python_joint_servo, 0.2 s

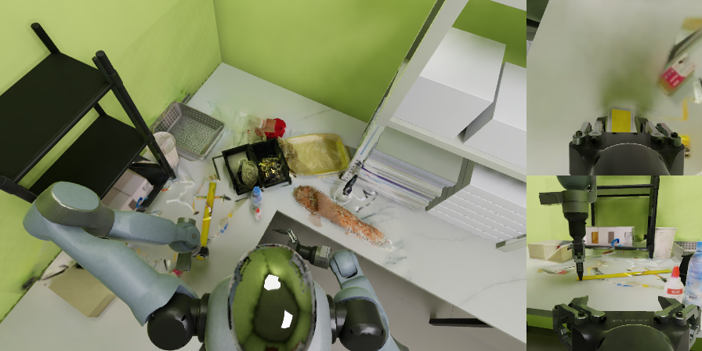R joints -89 59 23 113 13 7 -53, 266 -13 70, 29 93 -20, 95 -30 0, 103. L joints 114 44 -37 -134 34 -6 35, 222 258 14, 0 0 -100, 8 100 0, 43. Camera -4 18 1211, 44 -1 -90, 1 -100 1
right.servo_j([-1.556, 1.037, 0.404, 1.969, 0.234, 0.123, -0.930])
right.gripper.move(0.103)
left.servo_j([1.982, 0.763, -0.649, -2.342, 0.595, -0.103, 0.607])
left.gripper.move(0.043)

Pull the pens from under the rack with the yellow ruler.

left.servo_j([1.994, 0.750, -0.658, -2.336, 0.604, -0.109, 0.615])
left.gripper.move(0.018)
